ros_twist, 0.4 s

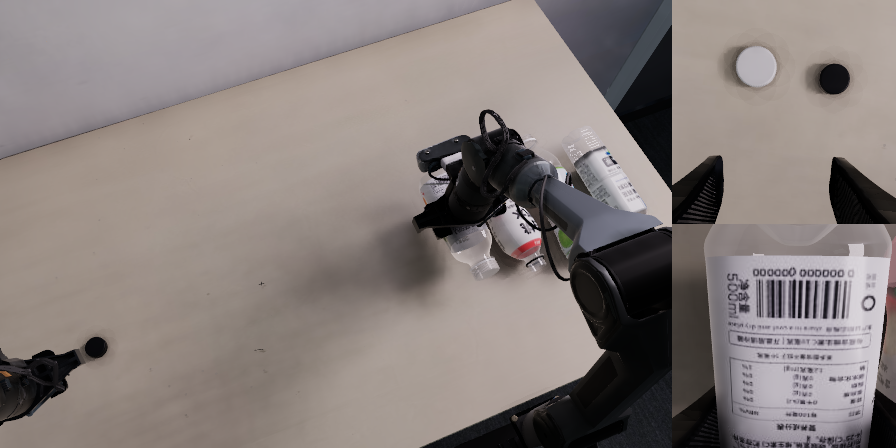R 325 -309 73, 7 -2 -100, 1 -100 2, 62. L 290 321 132, 29 2 -96, 14 -99 2, 54. Camera 1 18 945, 40 -16 -90, -36 -93 0

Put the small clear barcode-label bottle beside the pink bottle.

right_twist: {linear: {x: -0.002, y: 0.001, z: -0.065}, angular: {x: 0.00, y: 0.00, z: 0.00}}
right_gripper: {position: 0.022}
left_twist: {linear: {x: 0.000, y: 0.000, z: 0.000}, angular: {x: 0.00, y: 0.00, z: 0.00}}
left_gripper: {position: 0.055}
